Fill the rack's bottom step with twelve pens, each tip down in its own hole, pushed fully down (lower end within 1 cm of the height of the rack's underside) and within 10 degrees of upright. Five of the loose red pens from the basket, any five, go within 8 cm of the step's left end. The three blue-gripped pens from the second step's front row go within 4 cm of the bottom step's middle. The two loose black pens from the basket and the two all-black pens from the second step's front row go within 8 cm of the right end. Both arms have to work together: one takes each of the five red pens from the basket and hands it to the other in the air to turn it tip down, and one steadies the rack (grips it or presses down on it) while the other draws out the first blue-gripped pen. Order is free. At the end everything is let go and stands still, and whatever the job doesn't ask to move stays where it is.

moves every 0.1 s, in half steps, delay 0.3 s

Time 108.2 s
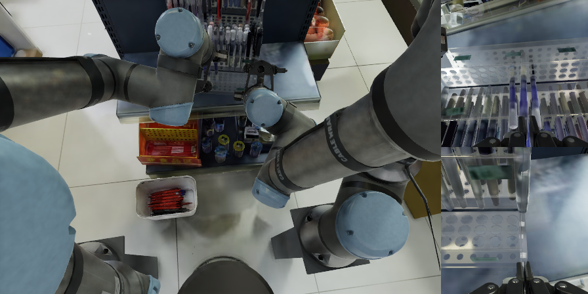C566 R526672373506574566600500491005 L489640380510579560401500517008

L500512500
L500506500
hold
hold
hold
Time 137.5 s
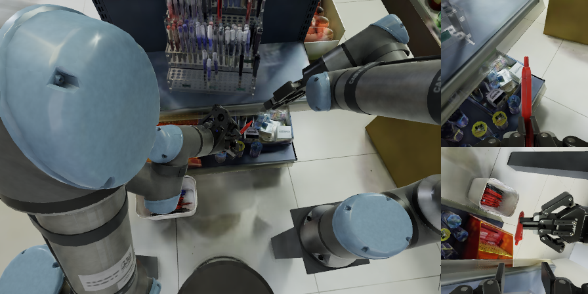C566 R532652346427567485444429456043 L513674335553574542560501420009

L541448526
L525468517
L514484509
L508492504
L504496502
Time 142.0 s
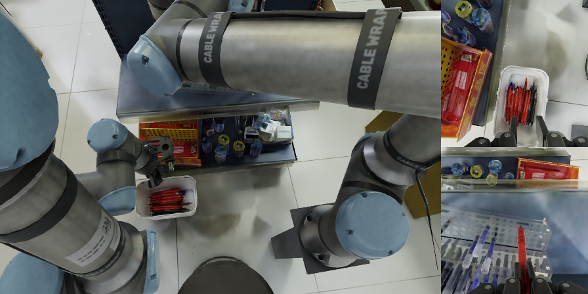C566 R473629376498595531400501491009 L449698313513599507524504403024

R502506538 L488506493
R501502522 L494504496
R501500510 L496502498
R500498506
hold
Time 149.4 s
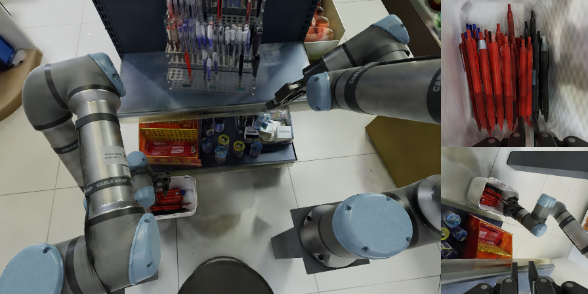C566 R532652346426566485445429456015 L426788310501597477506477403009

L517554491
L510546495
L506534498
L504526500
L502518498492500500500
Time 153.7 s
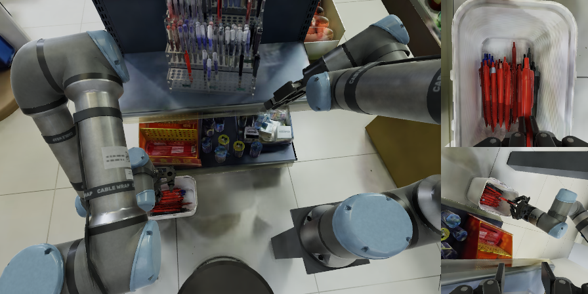C566 R532652346426566485445429456043 L437761311506599489515489402008

L642314534526470465492
L656324540524472461492
L664332543520472461492
L670336545518472459492
L672338545516474459492
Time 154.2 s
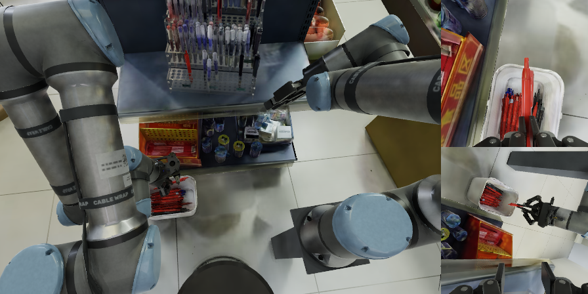C566 R532652346426566485445429456043 L456728317522597511531504405007

L672340545516474459492
L674340547516474459492
L674340549516474459492
L674340549518474459492
L672340549516474459492
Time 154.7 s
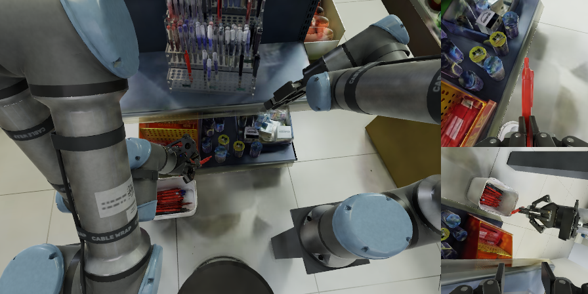C566 R532652346426566485445429456043 L481704324539589525545505411007

L672340549516474459492
L659344555514478467492
L647350558511482473492
L625366559507488480493
L605380558505492488493
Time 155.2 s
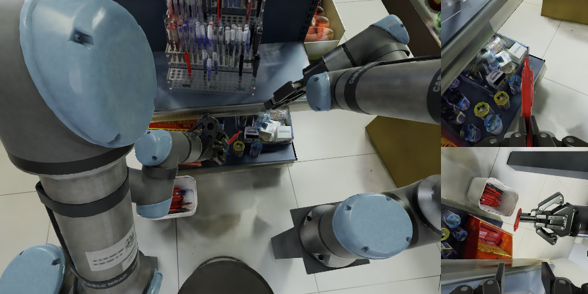C566 R532652346426566485445429456043 L504683331550578537557503418007

L582404548502496494493
L562424539
L541448526
L523468515
L512482509
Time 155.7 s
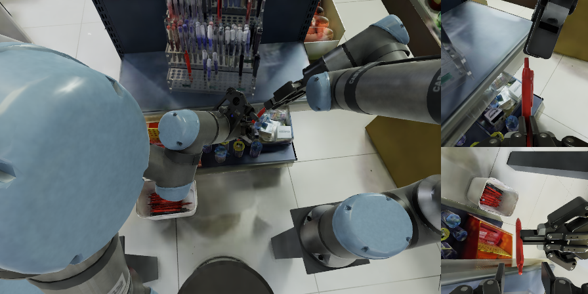C566 R532652346426566485445429456043 L522664340555571544562500422007

L506492504
L504496502
hold
hold
hold
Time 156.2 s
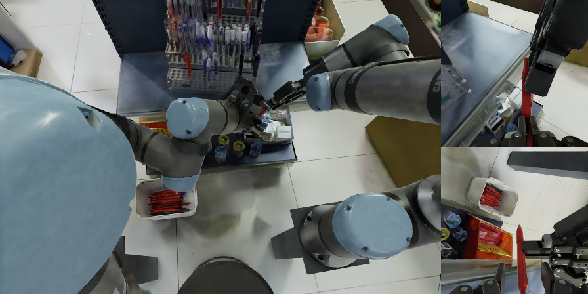C566 R532652346426566485445429456043 L526659342555571544562500422007

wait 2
R500502500500500500460
R500502500500500500460
R500502500500500500460
R500504500
R500504500500500500471
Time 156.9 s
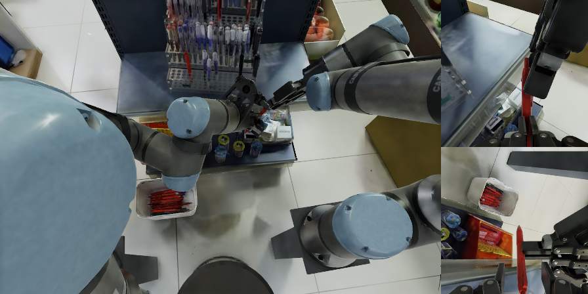C566 R532652346426566485445429456043 L526659343555571544562500422007

R500502500500500500487
R500502500500500500490
R500500500500500500490
R500500500500500500490
L498500500500500498517
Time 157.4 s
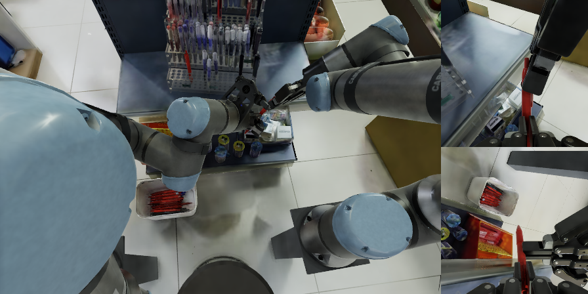C566 R532652347426566485445429456010 L526659343555571544562500422007

L496500498500500498517
L485500487500500500517
L471500478500500500517
R474490509503506490490 L448506465500502502507
R447480517507512482490 L430508454498502504500
R398462531512524469490 L414524451495506510500
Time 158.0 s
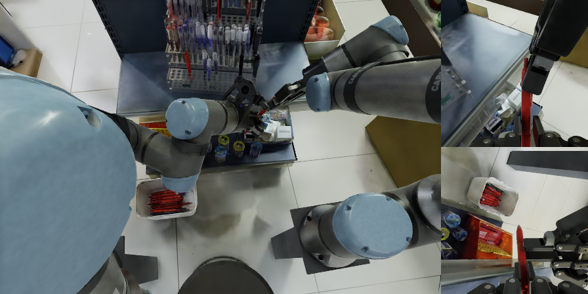C566 R532652346426566485445429456010 L525659342555571544562500422024

R357446544516532457490 L402536451493510516500
R323432555521540447490 L377560447489518525500
R300422561525546441490 L355578444486522533500
R286412567527550439490 L333594437482528541500
R280408566529552439490 L319604432480530545500
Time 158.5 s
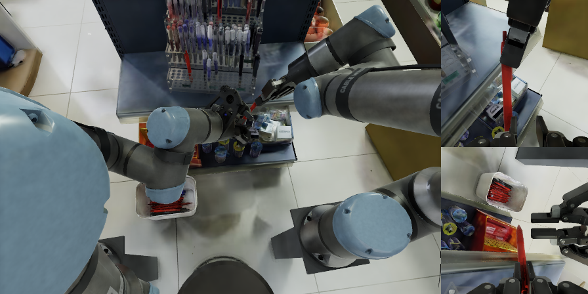C566 R522650349435575493433438458010 L515661336554573542560501420024

R288408563529550441490 L311608430479532547500
R297412557527546443490 L308610428477532547500
R323422549525540451490 L306612426477532547500
R345434544520534457490 L304612425477532547500
R373448549518528463490 L310608428477532547500
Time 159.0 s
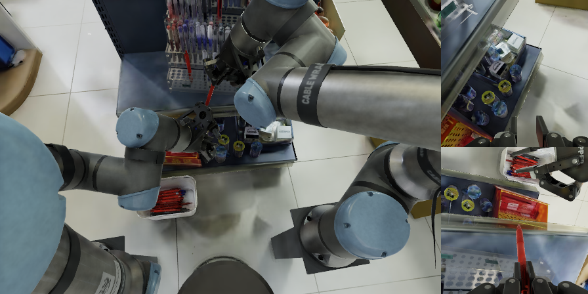C566 R492639360464592516409469472010 L490675327542586528548505413024

R393460558516524469490 L315604430478532545500
R422476574511518477490 L337594435480528541500
R447488589509512482490 L355582442482526535500
R470502605505508488490 L386564454487520527500
R488512616502504494490 L412550465489516521500
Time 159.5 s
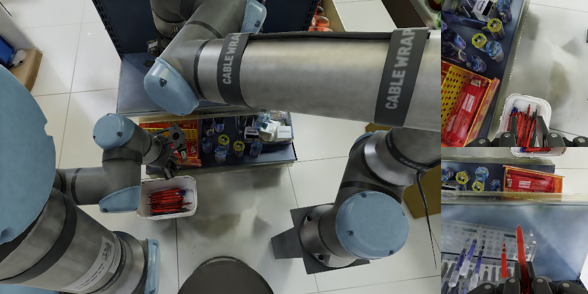C566 R469630368489595530401493487010 L462691317523596513532505405024

R498514606 L441532477493510514500
R503514592 L465520484495506510500
R503510564 L480510491498502506500
R502506540 L490506493
R501502522 L494504496
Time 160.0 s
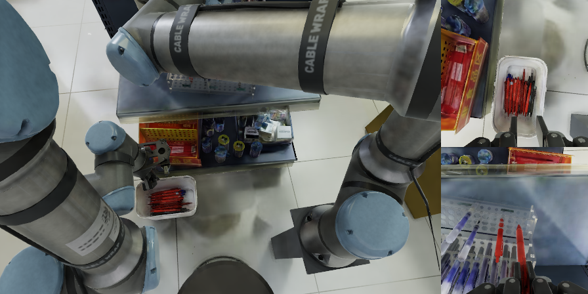C566 R465630384497595532400499491010 L445701311510599505521503402024

R499500512 L496502496
R500498504
R498498500
hold
R498500496
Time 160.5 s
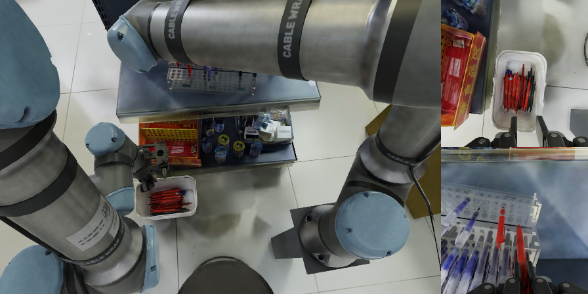C566 R465631389496595532400499491010 L444701310509600505521503402024

R500500496
hold
hold
hold
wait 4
R498510502
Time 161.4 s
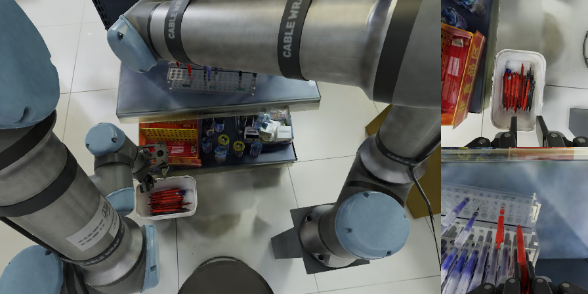C566 R465631389496595532400499491010 L443701310508600504521502402024

R498522502
R498538502
R498552502
R498560500
R498566500
R498568500
R498570500
R500562500
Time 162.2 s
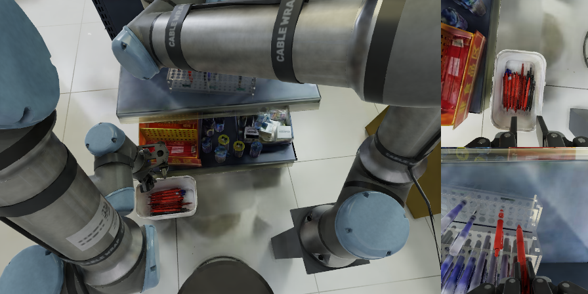C566 R465636389496595532400499491010 L443701310508600504521502402024

R500556500
R500550500
R500544500
R500532500
R500522500
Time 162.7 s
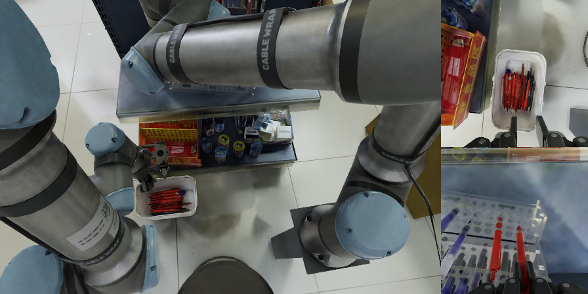C566 R465646389496594532400499491010 L443701310508600504521503402024

R500514500
R498508500
R498506500
hold
hold
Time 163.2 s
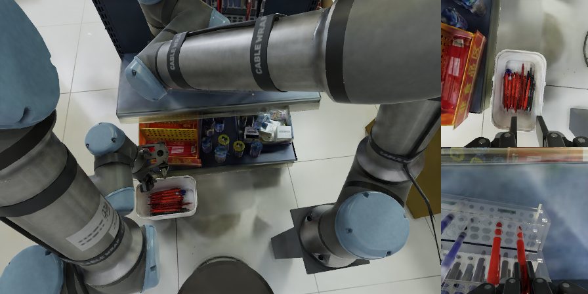C566 R465650389496595532400499491010 L443701310508600504521503402024

hold
hold
hold
R500496500500500498514
R500494500500500498506
R500476496500500498506
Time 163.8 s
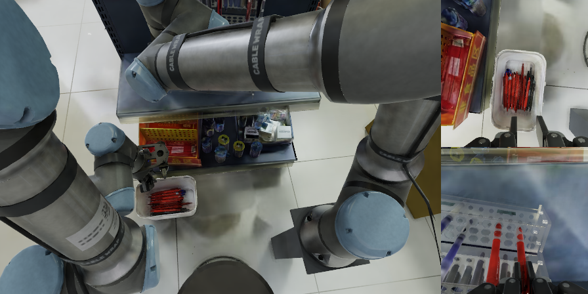C566 R465651389496595532400499491010 L443701310508600504521502402024

R498458492500500500506
R501440486 L492524500496502500500
R501426482 L482550501492506502500
R509428472500498506500 L464596500484510503500
R520432463497494510500 L448636501478512505500
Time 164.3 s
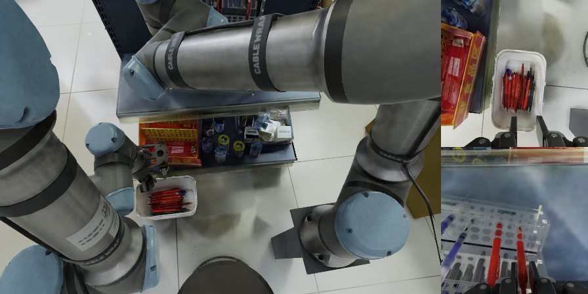C566 R465649388497595532400500491016 L443701310508600504521502402024

R537446446495488516500 L436672499472514504500
R554460431493484522500 L428694496470516504500
R577470414488478529500 L430710494470516504500
R595476401486474537500 L434718492472516504500
R614490398484470541500 L442724493476514505500
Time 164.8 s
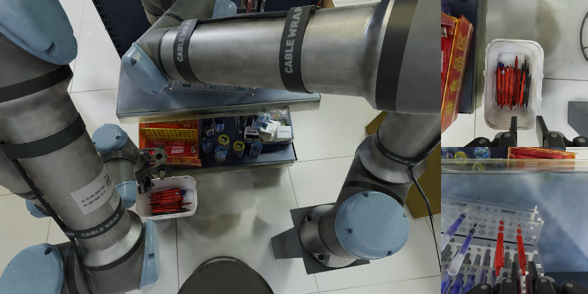C566 R467639384493595531401496489015 L438716310507600495516494402024

R628502397484468545500 L448728491478512503500
R643520405483464547500 L458722492484510503500
R655536412483464549500 L464716492486506503500
R671550415483462553500 L472692493490506501500
R685558416483460555500 L478670493492504502500
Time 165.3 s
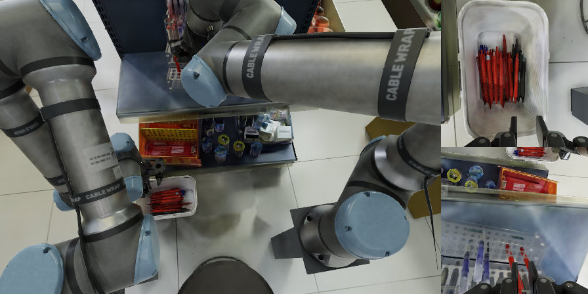C566 R483636368470593520406475476015 L428752310503598479508479403024

R689562416483460557500 L484634495494504502500
R689560416483460557500 L488604495
R670554425483464553500 L492568498
R652548434485468547500 L494540500
R619536448488476537500 L496522500
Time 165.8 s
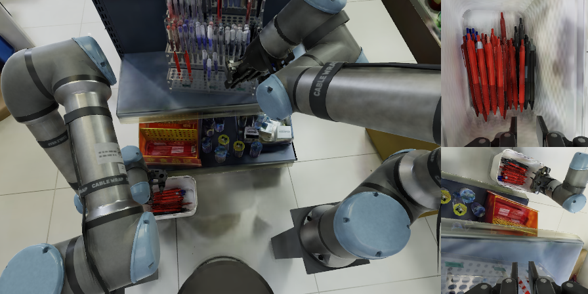C566 R510645356443582502423448462015 L424778309502597475506475403024

R592528461492482530500 L498510500
R562518473495488520500 L498504500
R537510484497494514500
R521506491498496508500
R510502495
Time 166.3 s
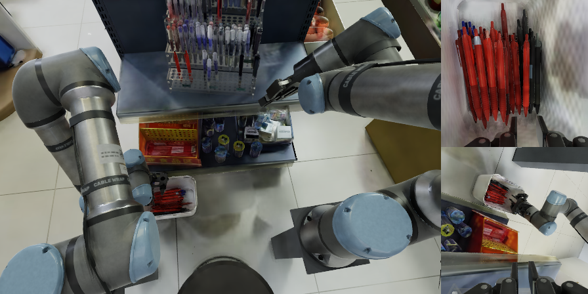C566 R528651348429570488441432457015 L423783309501597474506474404024

R504502498
hold
hold
hold
hold
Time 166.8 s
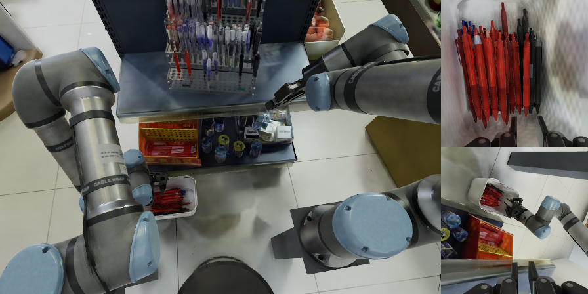C566 R532652346427566485445429456015 L423783309501597474506474404024

hold
L512518493494500500489
L525534485488500499489
L541556476480500499489
L552574467474500499490
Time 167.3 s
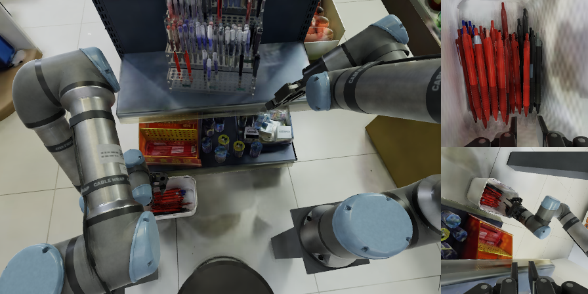C566 R532652347427566485445429456015 L423783309501597474506474404024

L554578467474500499500
L550576467474500499500
L539570474480500499500
L529564482486500499500
L519554487490500499500
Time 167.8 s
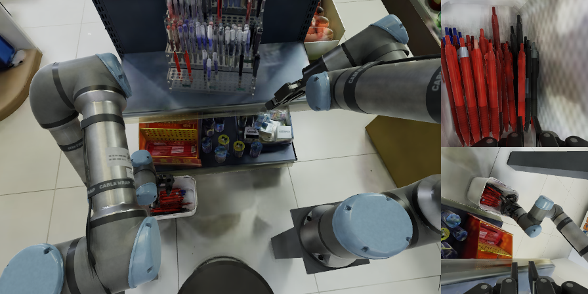C566 R532652347427566485445429456015 L429792305502593464506464407012

L512546493
L506534494
L504526496
L502518498
L502514498
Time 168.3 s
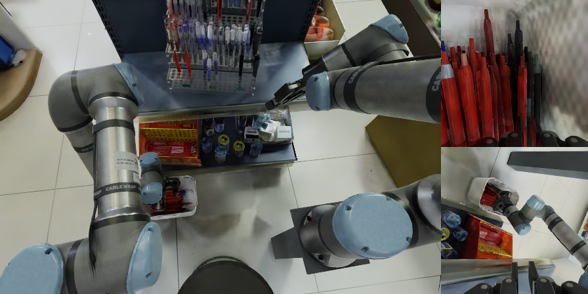C566 R532652347427566485445429456015 L433800303502591458505458409012

L502510500
L502506500
L502504500
hold
hold
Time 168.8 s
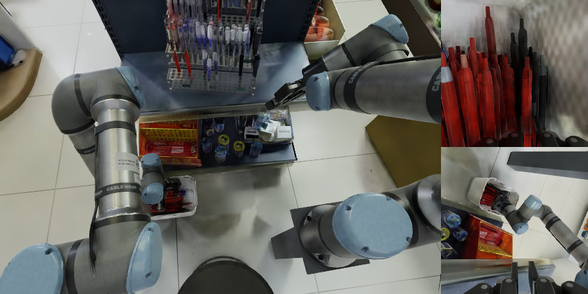C566 R532652347427566485445429456015 L433802303502591458505458410012

hold
L502500498500500500487
L502500498500500500487
L500500498500500500487
hold
L500500500500500500492
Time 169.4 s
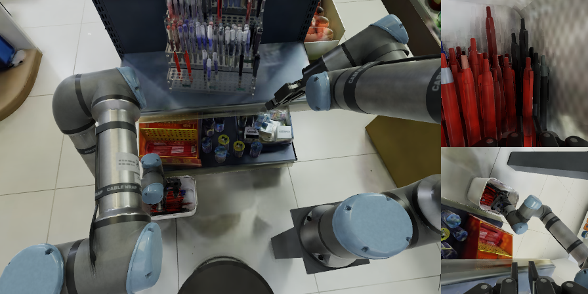C566 R532652347427566485445429456015 L433803303502590457505457410012

L500500500500500500492
R500498500500500500528 L500486504500500500492
R500500500500500500528 L500472506
R500500500500500500528 L500444508504500500492
R500500500500500500528 L499420512506500500492
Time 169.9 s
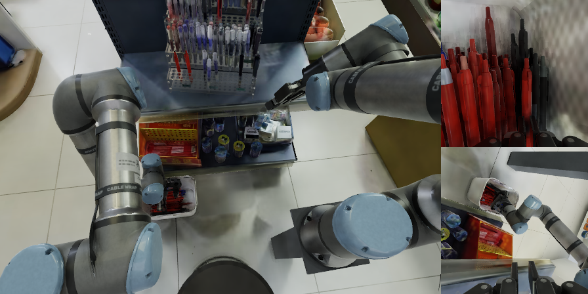C566 R532652347427566485445429456015 L433803303502590457505457410008

R500500500500500500513 L499388524518496501492
L498364536530494502492
L502338544540490502492
L503318550548488503492
L518306545550484499492
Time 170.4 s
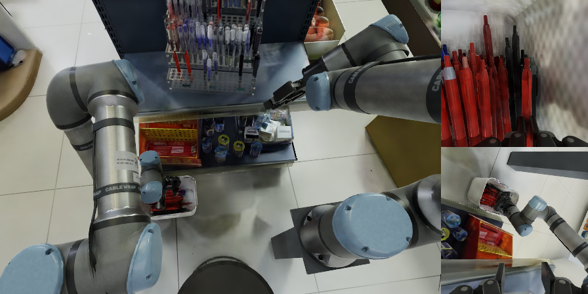C566 R532652347427566485445429456043 L434792304502592461506461408008

L530296538550480495492
L549290529549476489492
L565286521547474482492
L587286521543472476492
L603290524540470472492
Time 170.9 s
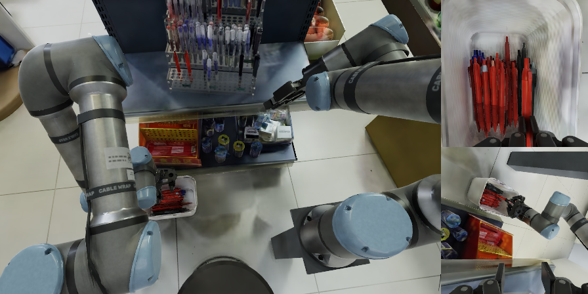C566 R532652347427566485445429456043 L435768310505598482512482402008

L623300531534470470492
L640310536530470466492
L654320542526472463492
L662326545522472461492
L668332547520472461492
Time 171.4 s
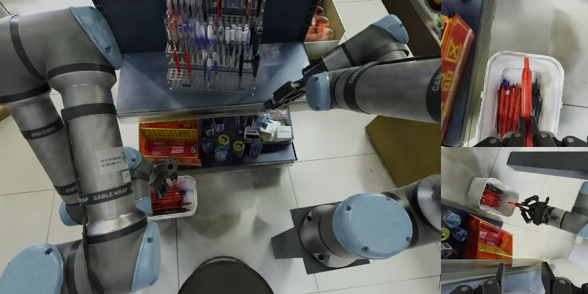C566 R532652347427566485445429456043 L451734315519598507528502404008

L670334547518472459492
L672336547518472459492
L674336549516474459492
L674336551518474459492
L674336551518474459492
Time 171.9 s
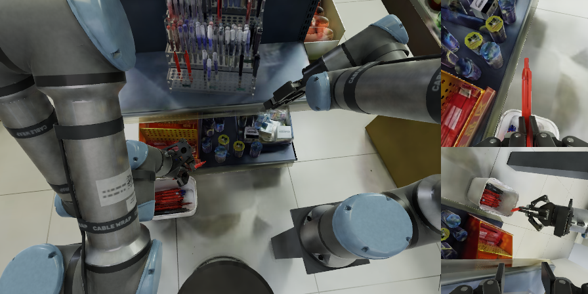C566 R532652347427566485445429456043 L475709322535591522543505410007

L674336551518474459492
L672336551516474459492
L659340555514478465492
L647346558511482473492
L625362559509488480492
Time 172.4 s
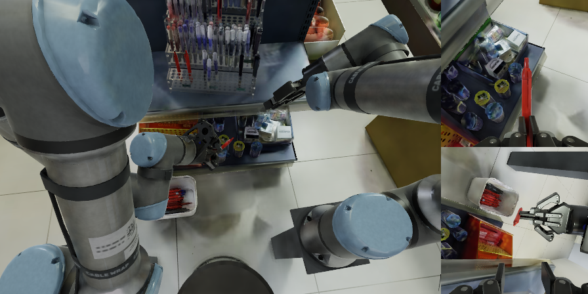C566 R532652347427566485445429456043 L499688329548581535554503416007

L607374560505492488492
L581398550504496494492
L562420541
L539446528
L523466517
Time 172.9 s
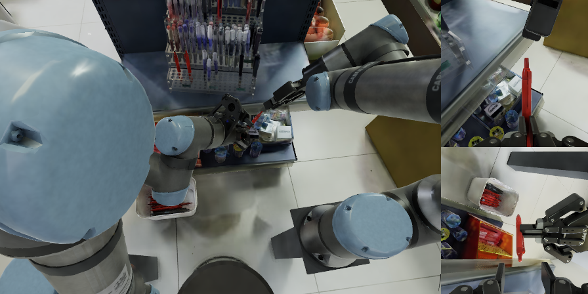C566 R532652347427566485445429456043 L519667338555572543562500421007

L511480511
L504488506
L502492504
L500494502
hold
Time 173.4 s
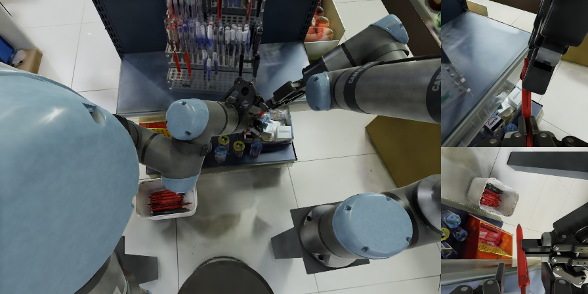C566 R532652347427566485445429456043 L526659342555571544562500422007

hold
hold
hold
hold
R500500500500500500460
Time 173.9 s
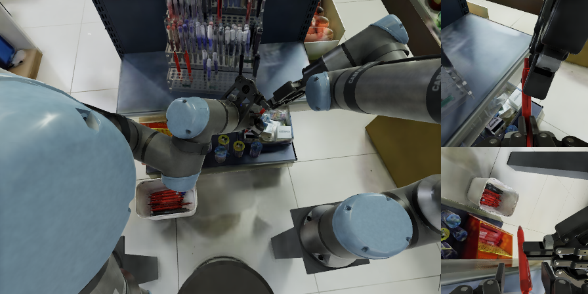C566 R532652347427566485445429456043 L526658343555571544562500422007

R500500498500500500460
R498498498500500500460
hold
R498498498500500500471
R498500498500500500487
R498500498500500500490
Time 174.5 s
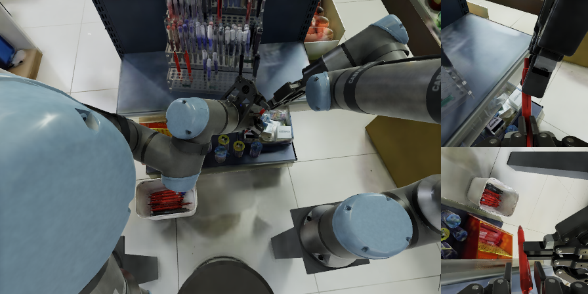C566 R532652346427566485445429456012 L526658343555571544562501422007

R498500500500500500490
R498500500500500500490 L498502500498500500517
L496502498498500500517
L485500487498500500517
L471500476500500500517
